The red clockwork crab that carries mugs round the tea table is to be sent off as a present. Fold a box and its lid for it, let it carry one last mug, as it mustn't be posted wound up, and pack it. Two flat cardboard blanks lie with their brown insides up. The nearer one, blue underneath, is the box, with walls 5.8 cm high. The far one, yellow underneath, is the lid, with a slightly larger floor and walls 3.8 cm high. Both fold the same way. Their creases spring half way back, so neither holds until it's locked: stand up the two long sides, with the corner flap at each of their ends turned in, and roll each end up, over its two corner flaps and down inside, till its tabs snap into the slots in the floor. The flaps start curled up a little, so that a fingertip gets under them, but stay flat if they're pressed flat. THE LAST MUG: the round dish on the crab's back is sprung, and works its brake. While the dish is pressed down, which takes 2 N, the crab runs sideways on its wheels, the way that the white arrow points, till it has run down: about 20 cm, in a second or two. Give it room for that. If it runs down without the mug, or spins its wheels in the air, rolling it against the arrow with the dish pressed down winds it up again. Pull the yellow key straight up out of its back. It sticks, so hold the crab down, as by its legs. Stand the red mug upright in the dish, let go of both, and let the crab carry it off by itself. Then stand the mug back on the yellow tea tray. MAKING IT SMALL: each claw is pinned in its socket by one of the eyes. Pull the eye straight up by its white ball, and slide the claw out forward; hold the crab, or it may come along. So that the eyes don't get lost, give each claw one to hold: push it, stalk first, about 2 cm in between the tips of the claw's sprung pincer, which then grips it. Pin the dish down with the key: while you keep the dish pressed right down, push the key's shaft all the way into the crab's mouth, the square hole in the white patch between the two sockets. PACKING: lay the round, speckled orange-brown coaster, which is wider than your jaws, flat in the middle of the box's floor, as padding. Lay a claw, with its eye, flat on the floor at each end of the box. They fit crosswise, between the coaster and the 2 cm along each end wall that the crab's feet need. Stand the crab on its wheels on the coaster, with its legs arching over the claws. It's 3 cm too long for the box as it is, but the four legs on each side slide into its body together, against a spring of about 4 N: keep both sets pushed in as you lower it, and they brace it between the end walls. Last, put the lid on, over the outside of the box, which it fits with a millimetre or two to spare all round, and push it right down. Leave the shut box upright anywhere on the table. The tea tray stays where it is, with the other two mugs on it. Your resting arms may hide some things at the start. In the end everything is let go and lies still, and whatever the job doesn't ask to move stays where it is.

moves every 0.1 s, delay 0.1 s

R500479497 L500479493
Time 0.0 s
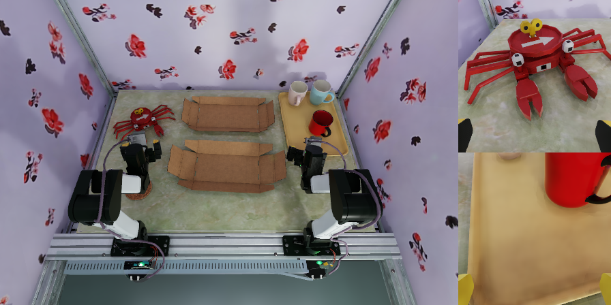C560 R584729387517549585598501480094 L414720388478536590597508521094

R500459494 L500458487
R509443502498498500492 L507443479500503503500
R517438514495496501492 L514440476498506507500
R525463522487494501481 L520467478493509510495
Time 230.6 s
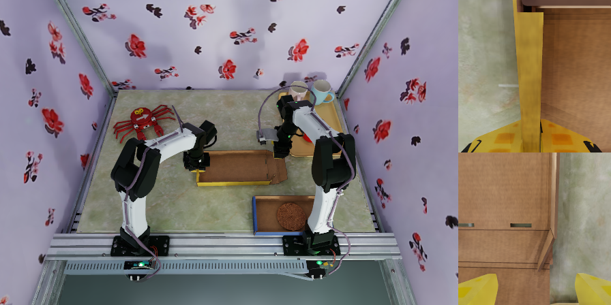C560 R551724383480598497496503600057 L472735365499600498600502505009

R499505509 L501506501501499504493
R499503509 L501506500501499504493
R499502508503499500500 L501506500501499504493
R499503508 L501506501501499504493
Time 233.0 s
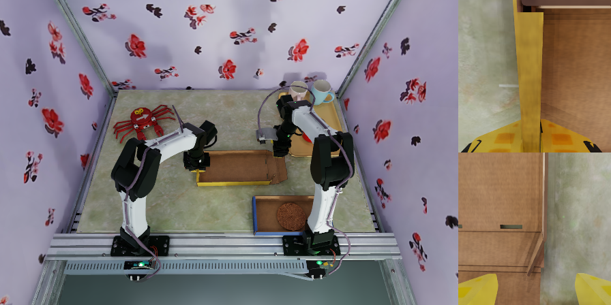C560 R551725385480598498496501600057 L472735365498600498600502505009

L501506500501499503493
L501506500501499503493
L501506501501499503493
L501506500501499503493
L501506500501499503493
L501506500501499503493
R501510498 L501506500501499503493
R501519496500501500500 L501506500501499503493
R502525492499502500493 L501506500501499503493
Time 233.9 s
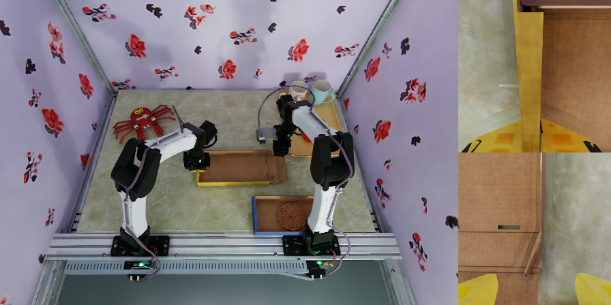C560 R551726385480598499496500600057 L472735365498600498600502505009

R502526488499502500493 L501506501501499503493
R501516486500502500482 L501506500501499503493
R500507482501502500482 L501506500501499503493
R499497480502502500482 L501506500501499503493
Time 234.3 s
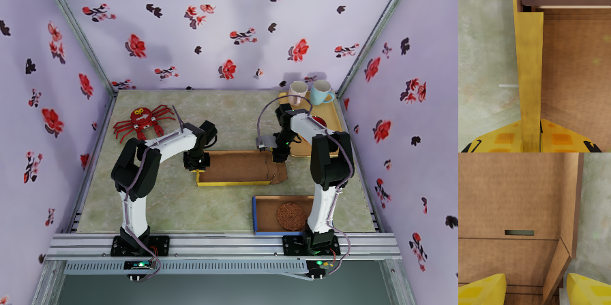C560 R552736380481598495496505600036 L472735365498600498600502505009

R499489479504502501482 L501506500501499503493
R498485485504502501482 L501505500501499503493
R497486491504502501486 L501506500501499503493
R496469497503502501493 L501506500501499503493
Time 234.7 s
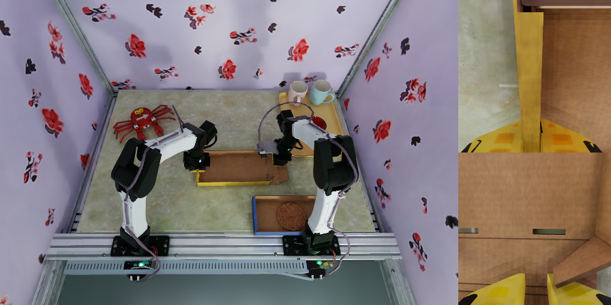C560 R552735376480598496496504600014 L472735365498600498600502505009

R497452496502502500500 L501506500501499503493
R499443495500506502500 L501506500501499503493
R502440493497511503500 L501505500501499503493
R507458485491516504500 L501505500501499503493
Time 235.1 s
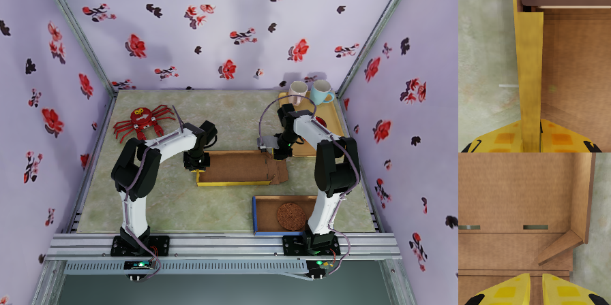C560 R552727378480598499498500600009 L472735365498600498600502505009

R509474480486520506500 L501506500501499503493
R511484479484523508500 L501506500501499503493
R509486482484524509500 L501506500501499503493
R506487485485524509500 L501506500501499503493
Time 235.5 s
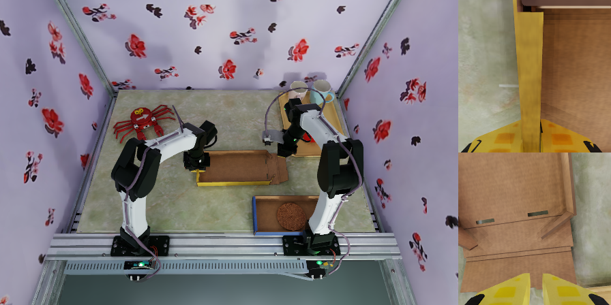C560 R555721376476597495514508599009 L472735365498600498600502505009

R504488486485524510500 L501506500501499503493
R504491486484524510500 L501505500501499503493
R504492486483524510500 L501505500501499503493
R504493487483524510500 L501506500501499503493
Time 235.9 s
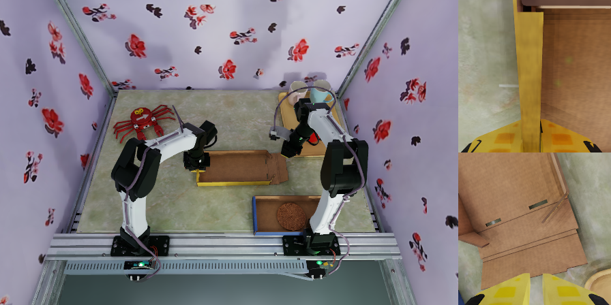C560 R559720375467594491536521591009 L472735365498600498600502505009

R503493487483524510500 L501506500501499503493
R503492488483524510505 L501505500501499503493
R502492487483524511505 L501506500501499503493
R502493487482524511500 L501506500501499503493
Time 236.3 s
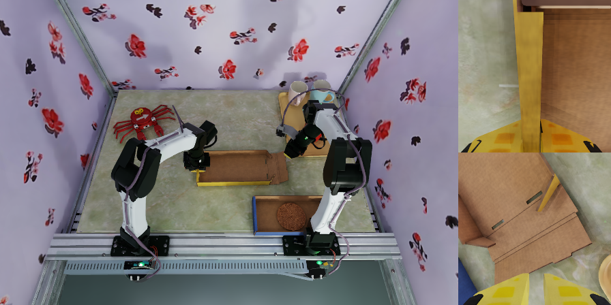C560 R562720374460591490550531580012 L472735365498600498600502505009

R502493487482524511500 L501505500501499503493
R502493486482524511500 L501506500501499503493
R502493486481525511500 L501506500501499503493
R502494485481525512500 L501506500501499503493
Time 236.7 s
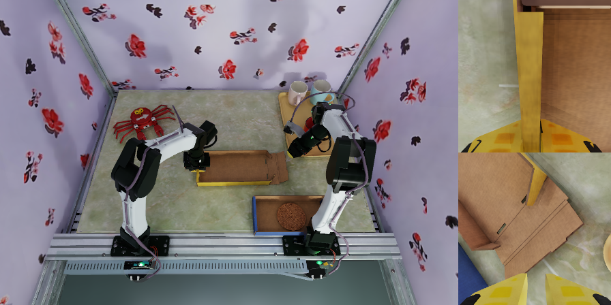C560 R565719374451587490563542565013 L472735365498600498600502505009

R501496483480525512500 L501505500501499503493
R501497482480524512500 L501506500501499503493
R500496483480524512500 L501505500501499503493
R500495484480524513505 L501506500501499503493
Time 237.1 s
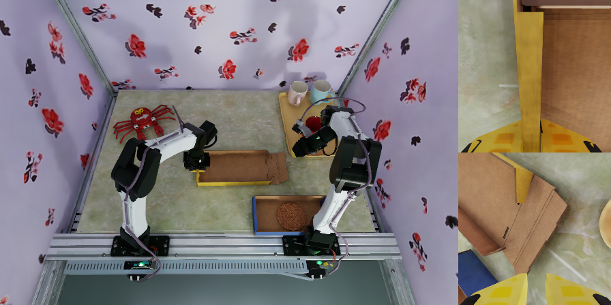C560 R568719373444582493572553544013 L472735365498600498600502505009

R500495485480524513505 L501505501501499503493
R502497485480524513500 L501506500501499503493
R502499485480524513500 L501506500501499503493
R502508486483519511500 L501506500501499503493
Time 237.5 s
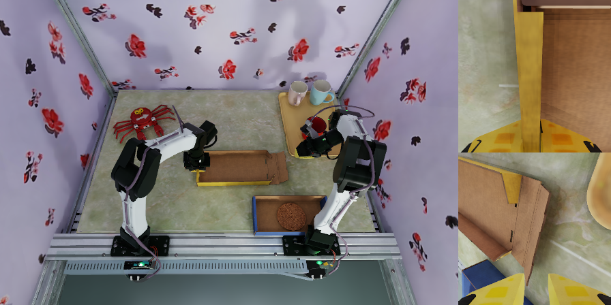C560 R572719372436577497575563519018 L472735365498600498600502505009

R500515489487513509500 L501505500501499503493
R499518492491509508500 L501505500501499503493
R499516496494506506500 L501505500501499503493
R499513498497505505500 L501506500501499503493
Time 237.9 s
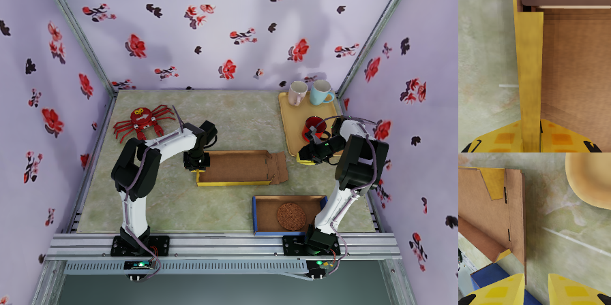C560 R573725369432573496573568505018 L472735365498600498600502505009

R498510498498504505500 L501506500501499503493
R497508497498504505500 L501505500501499503493
R497507497498504505500 L501505501501499503493
R497507497498503504500 L501505501501499503493
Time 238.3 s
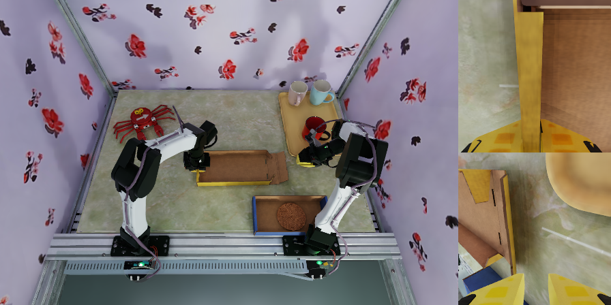C560 R574728369432573496573568505018 L472735365498600498600502505009

R497507497498503504500 L501505500501499503493
R496507496497503504500 L501505500501499503493
R496504496497503504500 L501505500501499503493
R496501496497503504500 L501506500501499503493
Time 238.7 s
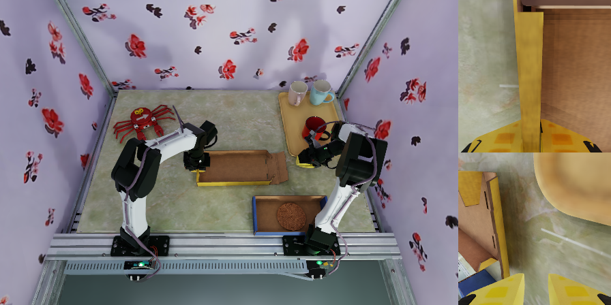C560 R574731370432573497573568505018 L472735365498600498600502505009

R496499496497503504500 L501505500501499503493
R496499495497503504500 L501505500501499503493
R496499495497503504500 L501505500
R496499495497503504500 L501505500
R496499494497503505500 L501505500
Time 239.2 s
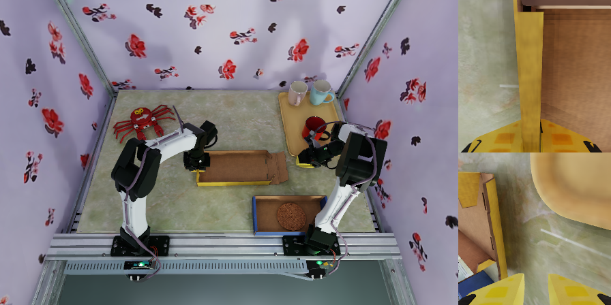C560 R574731370432573497573568505018 L472735365498600498600503505009

R496498494497503505500 L501505500
R496498495497502504500 L501505500
R495497496497502504500 L501505500
R495497496497502503500 L501505500
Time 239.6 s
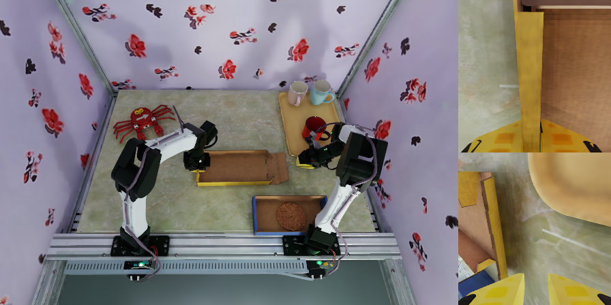C560 R574731370431573497573569504018 L472735365497600498600503505009

R495497496497502503500 L501505500
R495497496498502503500 L501505500
R495497496498502503500 L501505501
R495497497498502503500 L501505500
R496497497498502503500 L501505500
R496497498498502503500 L501505500
R496497498498502503500 L501505500
R496497498498502503500 L501505500
R496497498498502503500 L501505500
R496497498498502503500 L501505500
R496497497498501503500 L501505500
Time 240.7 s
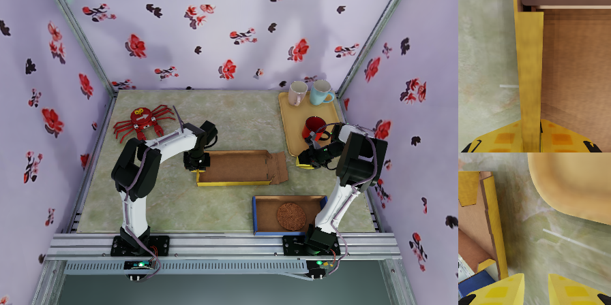C560 R574731369431572497572569503018 L472735365497600498600503505009

R497498497498501502500 L501505500
R498498497 L501505500
R498499496 L501505500
R498499496 L501505500
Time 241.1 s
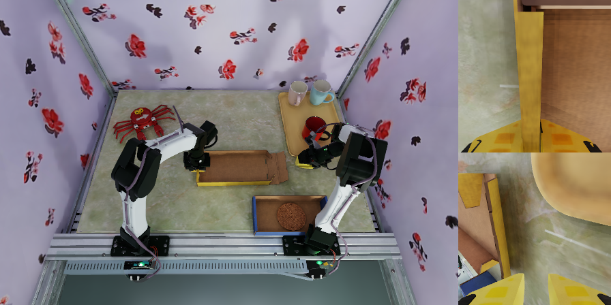C560 R574731370430571498571570503018 L472735365497600498600503505009

R498499496 L501505500
R492506495498500494500 L501505500
R486514493498500487500 L501505500
R479513495499500489500 L501505500
R477504502503499492500 L501505500
R482489509506500500507 L501505500
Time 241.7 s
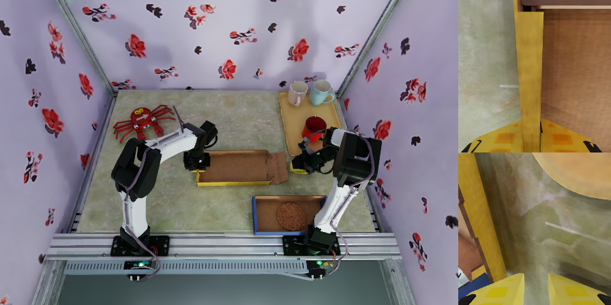C560 R566736365433573492574567497018 L472735365497600498600503505009

R485480510506501507507 L501505500
R480476508506501509510 L501505500
R473473507506500509507 L501505500
R467475505505500508506 L501505500
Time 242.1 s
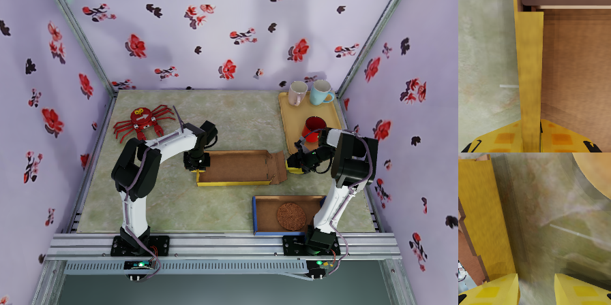C560 R563735366429570493571571496028 L472735365497600498600503505009

R464478503505499507500 L501505500
R464483503505500504500 L501505500
R466487504505501502500 L501505500
R465488505506501500500 L501505500
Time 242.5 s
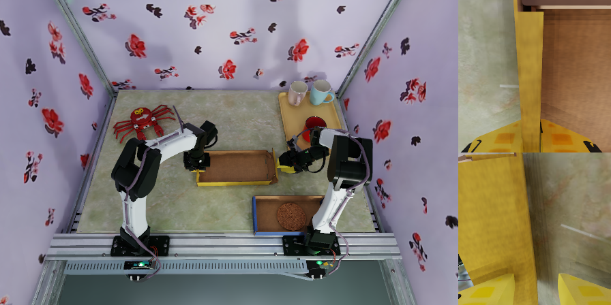C560 R553732366425566493566575497032 L472735365497600498600503505009

R465490505505500499500 L501505500
R469492506506500494500 L501505500
R474493507506500489500 L501505500
R484494508507501483500 L501505500
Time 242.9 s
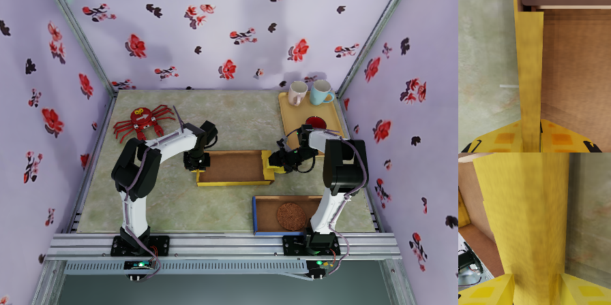C560 R543731365428569492570572496033 L472735365497600498600503505009

R488494508507500479500 L501505500
R492495508508499477500 L501505500
R493495508507499475500 L501505500
R494497508507498475495 L501505501
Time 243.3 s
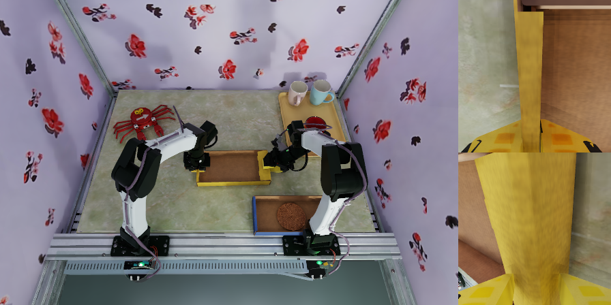C560 R542732365443581493582557497033 L472735365497600498600503505009

R495498508507499474495 L501505501
R495499508507499475495 L501505501
R495499508507499475500 L501505501
R497500508506499475495 L501505501
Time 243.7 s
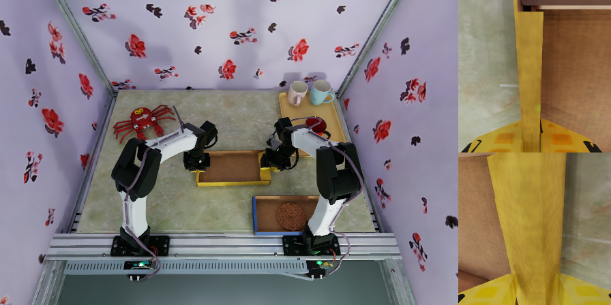C560 R542734365466594493594534500028 L472735365497600498600503505009

R498501508505499475500 L501505501
R501501508504499480482 L501505501
R503501508505499484484 L501505501
R503500508505500489491 L501505501
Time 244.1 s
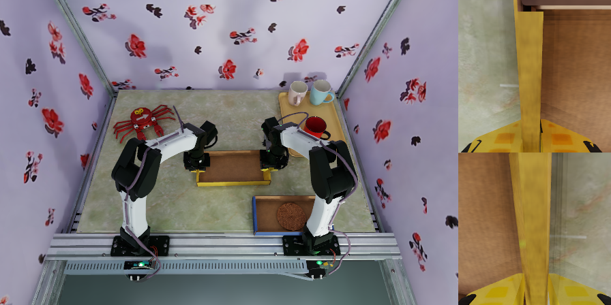C560 R544735365489599494599511501015 L472735365497600498600503505009

R502501508505499490500 L501505501
R502501508504499492500 L501505501
R502501508504500493490 L501505501
R501500508503500494490 L501505501
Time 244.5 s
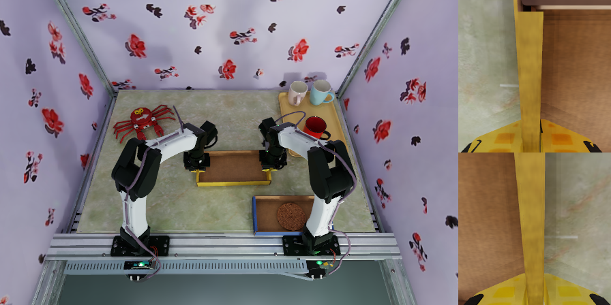C560 R544735365495600495600505502010 L472735365497600498600503505009

R501500508503500495492 L501505501
R501500508503501497492 L501504501
R501500508503501497492 L501504501
R501500508503501497492 L501504501
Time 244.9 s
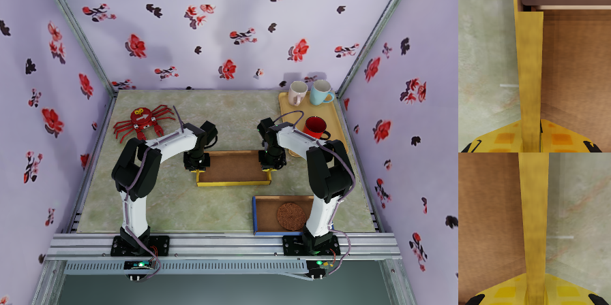C560 R544735365498600495600503503009 L472735365497600498600503505009

R501500508503501497492 L501504501
R501500508503501497492 L501504501
R501500508503501497492 L501504501
R501500508503501498492 L501504501
R500500507503501499492 L501504501
R500500507503501499492 L501504501
R500500507503501499492 L501504501
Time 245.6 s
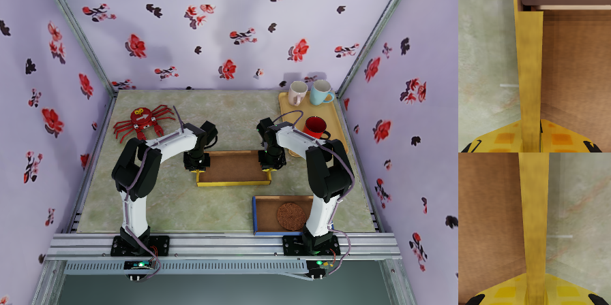C560 R544735365499600494600502503009 L472735365497600498600503505009

R500500507503501499492 L501504501
R500500507503501499492 L501504501
R500500507503501499492 L501504501
R500500507503501499492 L501504501
R500500506503501499492 L501504501
R500500506503501499492 L501504501
R500500505503501499492 L501504501
R500500505503501499492 L501504501
R500500505503501499492 L501504501
R500499505503501500492 L501504501
R500499505503501500492 L501504501
R500500505503501500492 L501504501
R500500505503501500492 L501504501
R500500505503501500492 L501504501
R500498502501500500492 L501502501500500501493
R499496498499500501492 L500500500500500500493
R499496498499500501524
R499496498499500501524
R499496498499499501519
R500495496
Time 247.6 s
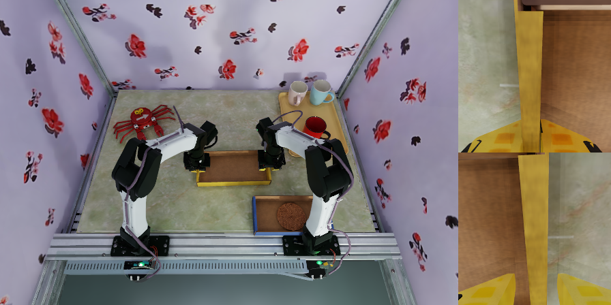C560 R544736366499600495600501501031 L472735365497600498600503505009

R500495496
R500495496
R500480496
R500465496
R501461494498497500500
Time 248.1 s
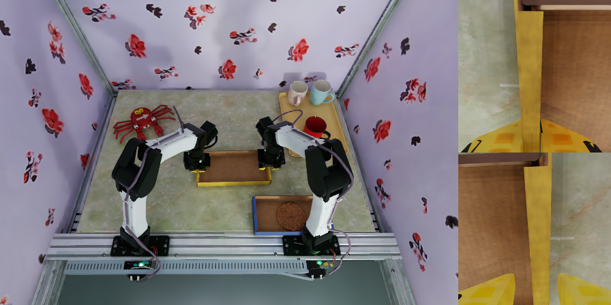C560 R543733369498600498600502501032 L472735365497600498600503505009

R504454487496497499500
R507450481495497499500
R507449480495497499500
R503455466496498499500 L496488498500501499493
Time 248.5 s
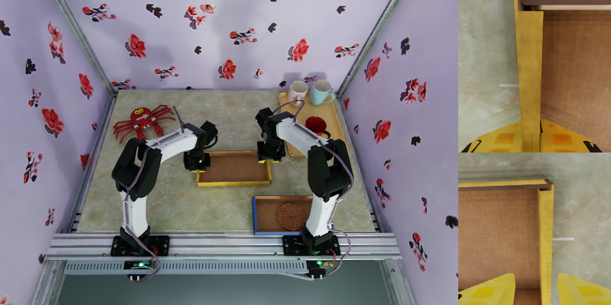C560 R542725370498600498600502501032 L472735365497600498600503505009

R499464451496498499500 L492476497501501498493
R497471445496497499500 L490470496501502497493
R497480441495498499500 L477470490502501497493
R498487442495499498500 L464471484501502498493
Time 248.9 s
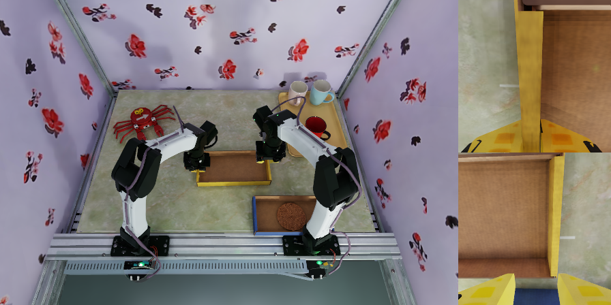C560 R539716363497600500600503502032 L472735364498600498600502505009

R498492440495499498500 L454476479
R497492440496499498500 L452480479
R498491441497500498500 L453483478
R499491444497501498500 L455484480502502497493
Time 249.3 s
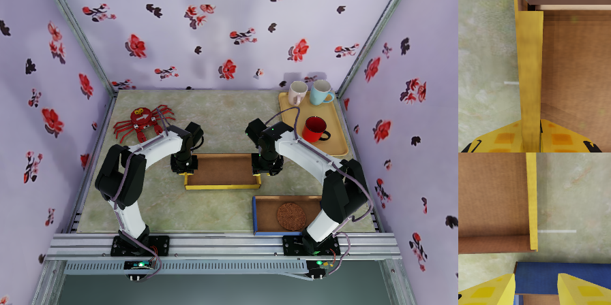C560 R534715349498600499600502503032 L459732359497600497600503506009

R500493444497501498500 L456483482503502497493
R501494445497502498500 L457484483504503497493
R502494445497502497500 L459486484504503497493
R502495446498502497500 L459487483504504497493
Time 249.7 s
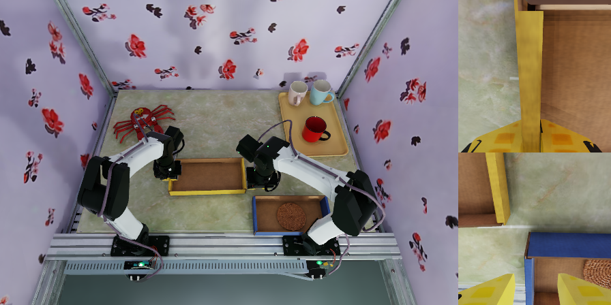C560 R528714333497600499600503503032 L443731352498600496600503507009

R504496447498502497500 L459488483504504497493
R506497448498502497500 L459488483503504498493
R510505462498502497500 L459489482503505498493
R513513474498502496500 L459489481503505498493
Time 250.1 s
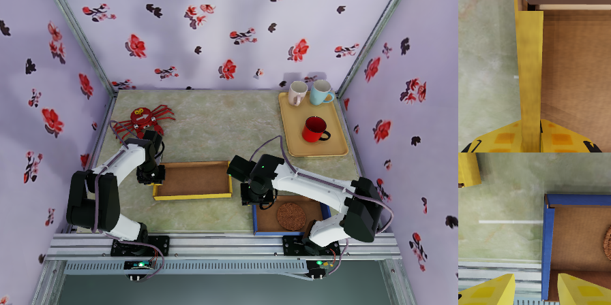C560 R524714321497600500600503503032 L431731347498600497600502508009

R515520484498502496500 L459490479503505498493
R510513490 L460490478503506499493
R507505493 L460491478502506499493
R506500495 L461491477502507499493
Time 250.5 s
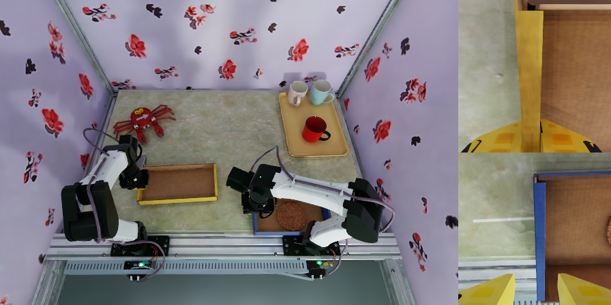C560 R526719316500600498600500499032 L417730342499600498600501509009

R507499495 L461491477502507499493
R509499495499497500500 L462491476502507499493
R509499494499497499500 L463491476502507499493
R509499494499497499500 L463492476502507499493
